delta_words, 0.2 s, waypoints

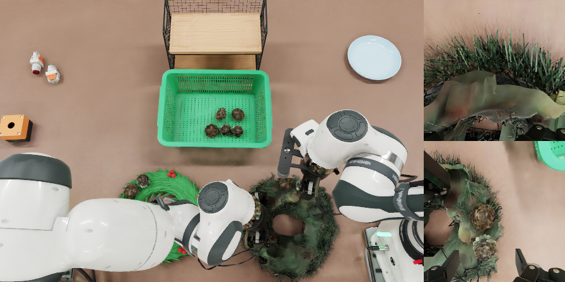R 241 926 239, 1 100 -1, 25 1 97, 76. L 149 1014 132, 45 90 -1, 3 0 100, 89. Camera 1051, -2 93 36, 100 2 0

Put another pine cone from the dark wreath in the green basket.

R right 3 down 13 near 6 tipaway 1 tipleft 1 close 1 L left 11 down 16 away 2 tipleft 2 close 1
